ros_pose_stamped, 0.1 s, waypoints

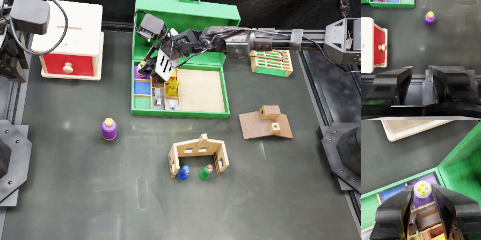R 257 114 43, 21 59 -78, 94 -34 0, 24. L 106 352 206, 1 -37 -93, -100 0 -1, 25. Camera -260 191 700, 46 -21 -86, -10 -98 19
right_pose: {position: {x: 0.2568, y: 0.1138, z: 0.0426}, orientation: {x: -0.771, y: -0.541, z: -0.274, w: 0.194}}
right_gripper: {position: 0.0241}
left_pose: {position: {x: 0.1057, y: 0.3522, z: 0.2062}, orientation: {x: 0.694, y: -0.694, z: 0.136, w: 0.132}}
left_gripper: {position: 0.0249}

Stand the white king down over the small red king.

right_pose: {position: {x: 0.2584, y: 0.1109, z: 0.0334}, orientation: {x: -0.773, y: -0.545, z: -0.264, w: 0.187}}
right_gripper: {position: 0.0120}
left_pose: {position: {x: 0.1063, y: 0.3517, z: 0.2062}, orientation: {x: 0.694, y: -0.695, z: 0.135, w: 0.134}}
left_gripper: {position: 0.0244}
